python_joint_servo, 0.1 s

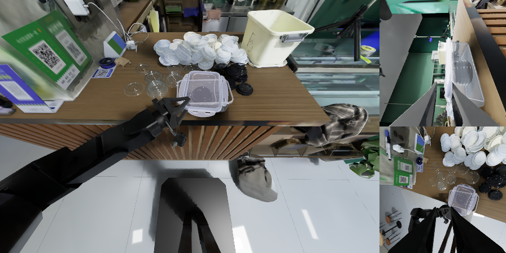R joints -116 18 75 -85 -119 -67 76, 580 1 378, 27 43 -86, 17 -90 -40, 29. L joints 20 -42 -48 129 -46 -12 -9, 452 38 83, 61 -79 4, 3 -3 -100, 26. Torso joints 15. Base. Camera 219 27 338, 50 1 -87, 0 -100 -1
right.servo_j([-2.033, 0.313, 1.303, -1.489, -2.079, -1.176, 1.321])
right.gripper.move(0.029)
left.servo_j([0.346, -0.741, -0.840, 2.260, -0.806, -0.212, -0.161])
left.gripper.move(0.026)
torso.move(0.015)
base.move(0.000, 0.000, 0.000)

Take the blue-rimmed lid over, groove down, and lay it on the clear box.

right.gripper.move(0.030)
left.servo_j([0.346, -0.741, -0.841, 2.257, -0.804, -0.232, -0.155])
left.gripper.move(0.030)
